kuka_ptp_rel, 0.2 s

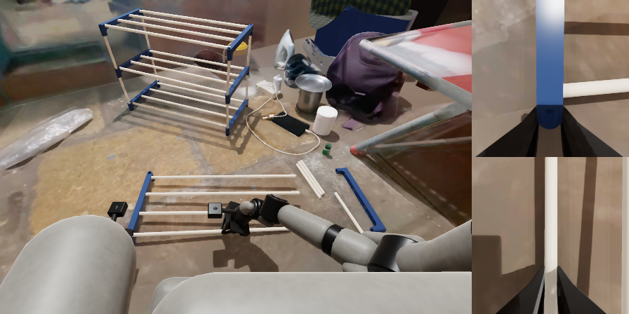R joints -10 9 -47 -72 -30 17 -50, 425 92 27, -4 54 -84, 100 7 -1, 10. L joints 25 35 18 -108 15 57 -21, 380 395 35, 37 -4 -93, -1 -100 3, 19. Torso joints 11. Base. Camera 65 60 747, 69 -1 -72, 0 -100 1

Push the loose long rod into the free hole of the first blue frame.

R: PTP_REL {A1 -0.02, A2 -0.54, A3 0.19, A4 0.71, A5 -0.31, A6 -0.36, A7 -0.05}
R: GRIP(0.0)
L: GRIP(0.0)
